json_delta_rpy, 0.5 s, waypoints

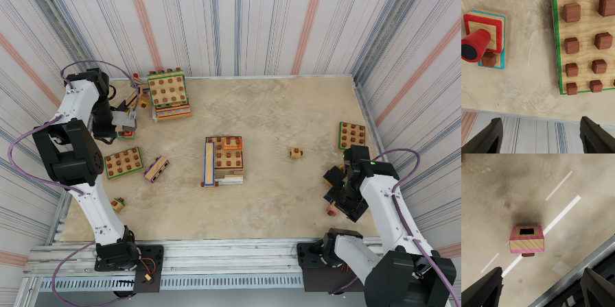R 124 -339 72, -4 -8 -100, -74 -67 8, 58. L 391 417 105, -3 22 -98, -98 -21 -1, 59. Camera -113 -6 845, 49 0 -87, -2 -100 -1

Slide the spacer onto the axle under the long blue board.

{"right": {"position": {"x": 12.3, "y": 2.6, "z": 4.7}, "rotation": {"roll": 5.0, "pitch": -1.7, "yaw": 0.3}, "grip": 0.65}, "left": {"grip": 0.66}}
